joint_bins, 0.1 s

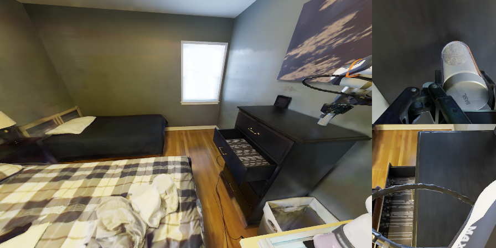R joints -3 16 -46 -95 21 118 -40, 510 -453 82, 22 -6 -97, 27 96 0, 45. Camera -47 585 353, 88 -10 -46, -10 -99 2

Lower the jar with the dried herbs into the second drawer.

136 116 132 117 118 132 138 14
